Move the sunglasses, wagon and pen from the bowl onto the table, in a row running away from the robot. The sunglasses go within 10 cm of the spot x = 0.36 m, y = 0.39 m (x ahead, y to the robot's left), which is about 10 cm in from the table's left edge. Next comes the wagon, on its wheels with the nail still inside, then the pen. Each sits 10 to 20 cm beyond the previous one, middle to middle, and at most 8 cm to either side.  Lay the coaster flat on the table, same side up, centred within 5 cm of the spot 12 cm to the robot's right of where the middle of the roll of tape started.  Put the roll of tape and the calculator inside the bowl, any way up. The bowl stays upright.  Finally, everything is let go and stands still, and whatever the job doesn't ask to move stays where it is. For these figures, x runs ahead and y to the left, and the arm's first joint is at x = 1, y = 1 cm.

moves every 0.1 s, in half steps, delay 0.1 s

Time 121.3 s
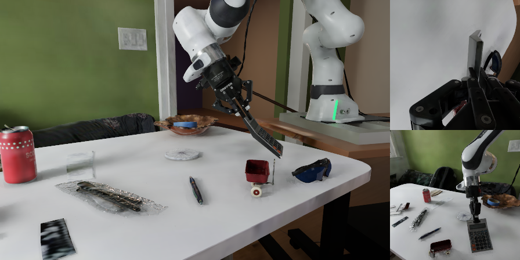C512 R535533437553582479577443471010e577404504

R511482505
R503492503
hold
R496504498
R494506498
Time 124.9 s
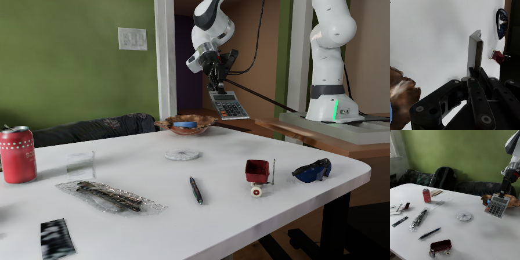C512 R521519492521572434525430432010e594390527

R482496575495522502490
R478498584493526501490
R484498569495520502490
R482502575495522502490
R479506578495524502490
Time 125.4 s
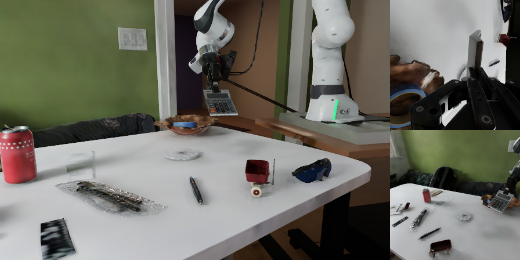C512 R517519508509570429512429431010e594390531

R475508587493526501490
R481510572494520500490
R479510576494522500490
R472510579494522500490
R465510589494526500490
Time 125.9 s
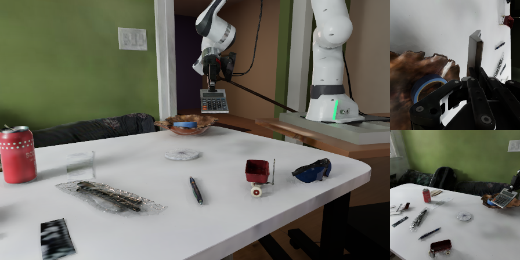C512 R514519521497568427499427432010e594390535

R467508575496520500490
R465508579496522500490
R464508582496524500490
R462510592494528498490
R468508578494522498490
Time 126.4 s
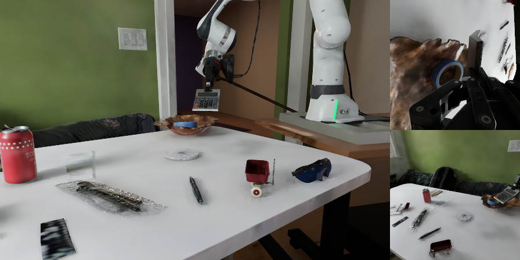C512 R510520535484566426488425435010e592392539

R468512582496514498490
R465516585496510498490
R461518590499506497490
R464530582
R470540572
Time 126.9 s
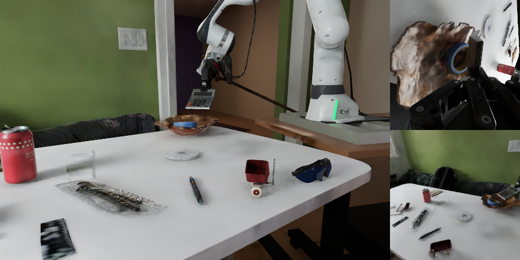C512 R506521549477564427481423439010e589395543

R479550552
R484556539
R489558528
R491558522
R490544518
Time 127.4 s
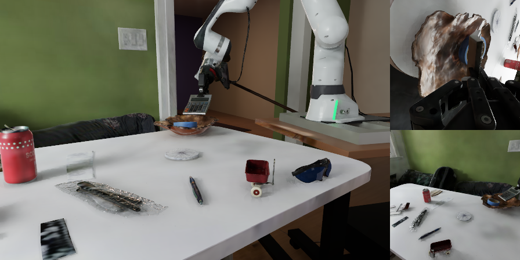C512 R504528555477564427478423440010e582400548

R491540516
R491538516502496505490
R489536515502496505490
R491530516502496505490
R491530516503496503490
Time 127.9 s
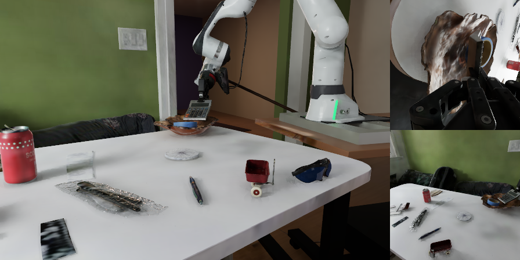C512 R504533555478564426478423440010e579403549

R489530515505496504490
R489532515505496504490
R489534515504496506490
R490534513505496504490
R490528513505496504490
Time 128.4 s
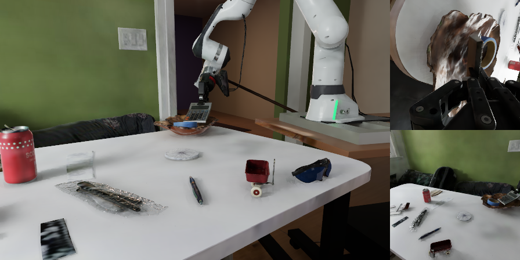C512 R504536556478563426478423441010e577405550

R490524513505496504490
R488518512505496504490
R490516513505496504490
R490514513505496504490
R490514513505496504490
R490514513505496504490
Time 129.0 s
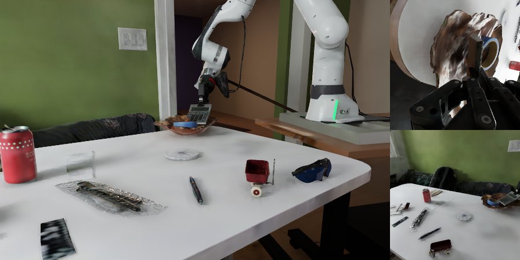C512 R504538556478563426478423440010e576406551

R491514511505498504490
R494512508
R498508504
R499504502
hold
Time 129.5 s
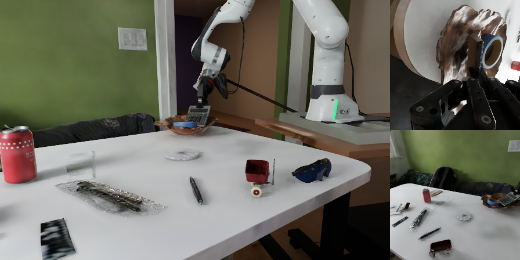C512 R503540557478564427480423439010e575407551

hold
hold
R500500500500500500518
R500500500500500500518
R500500500500500500518
R500500500500500500509
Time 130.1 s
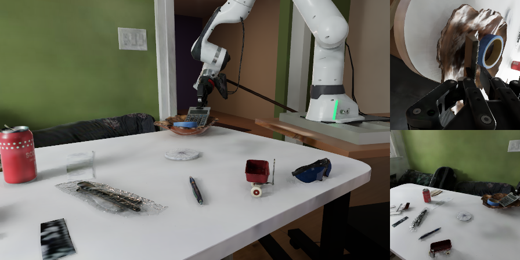C512 R502540557477564427480423439023e575407551

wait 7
R506500511
R509498525
R514496538
R518496546
R519492547
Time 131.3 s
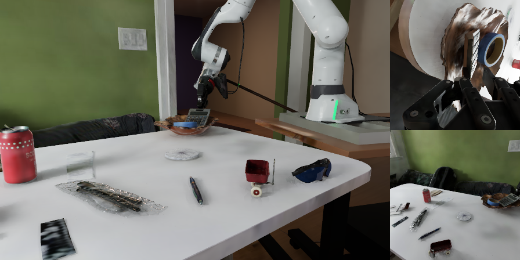C512 R503539560476565428480424439028e575407552

R522490546
R521466537499494497500
R522446531500492496500
R521410524500492496500
R522380520500494496500
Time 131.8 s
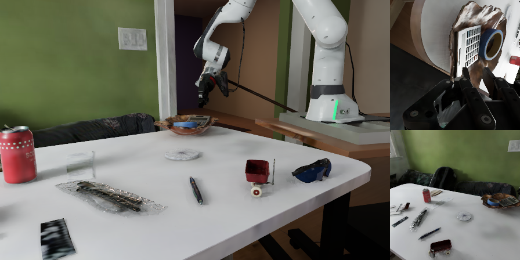C512 R504537567474563427481423440028e576408554

R522374516500498494500
R525380513501498492500
R528418511503500493500
R531452504502500490500
R531482498500500489500
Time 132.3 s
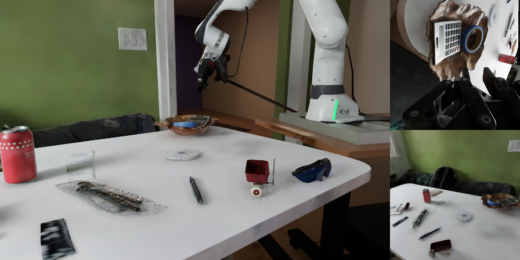C512 R503517571474563427484422439028e584401552

R532498491500500489500
R532500491500498489500
R529500493500498489500
R528498494500498489500
R528498494500498489500
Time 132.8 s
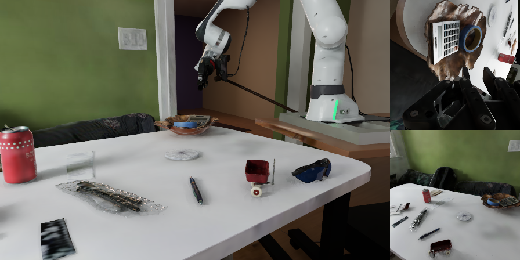C512 R503516571474563427483422439028e585400551

R528498494500498489500
R528498494500498489500
R526498494500498489500
R522496494501500492500
R515492495
R512492496
R512490498
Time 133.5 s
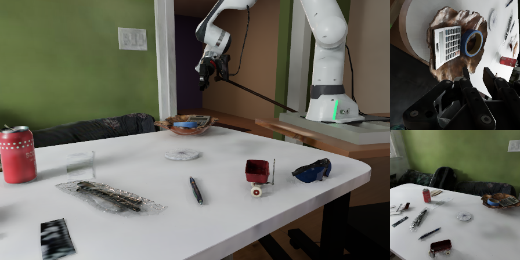C512 R505517570477564426481423439028e585400551

R512490498
R510490498
R510490498
R510490498
R510490498
R510490498
R510490498
R507494499
R504498500
hold
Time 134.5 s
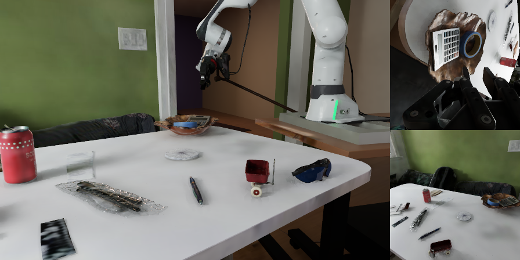C512 R506516570478564427481423439028e586399551

R501504503
R501504503
R499504502
R499504502
R499504502
R498504504
R498502504
R497502501
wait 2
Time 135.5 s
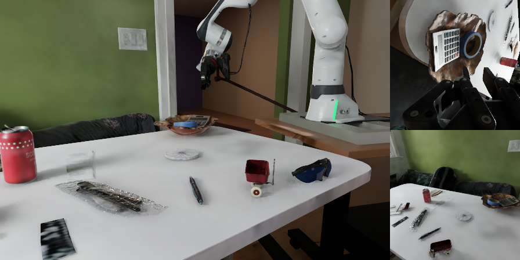C512 R507516570478564427480423439028e586398551

hold
hold
hold
hold
hold
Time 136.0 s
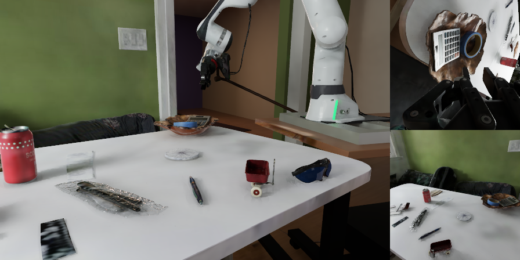C512 R507516570478565427480424439028e586398551

hold
hold
hold
hold
hold
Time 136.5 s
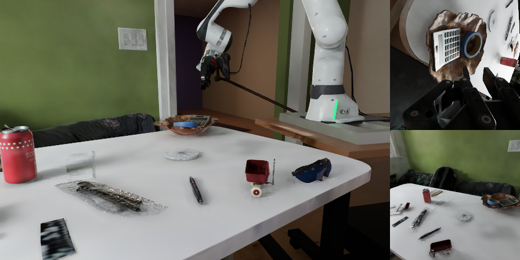C512 R507516570478565427480424439028e586398551

done
